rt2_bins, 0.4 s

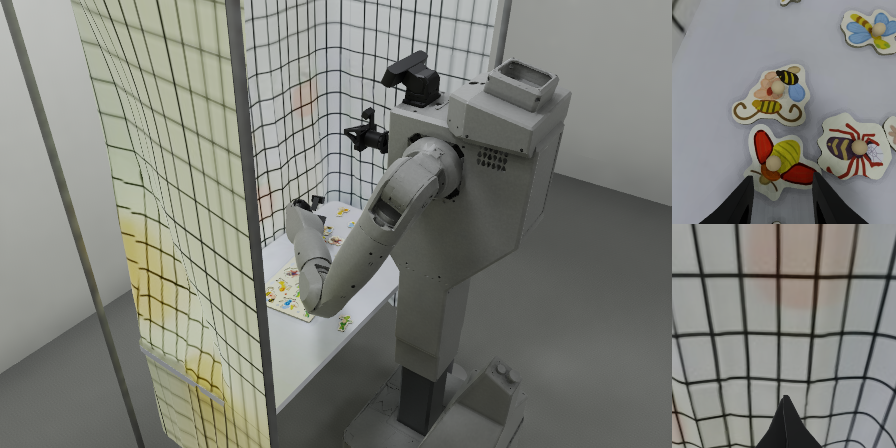R 508 -241 409, 100 2 -2, 2 -100 0, 0. L 539 -107 58, 14 -63 -76, -97 -24 1, 35. Camera -586 1283 1305, 49 -66 -56, -80 -60 0

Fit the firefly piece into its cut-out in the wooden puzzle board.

0 128 128 128 128 128 128 255 127 128 128 128 128 128 155
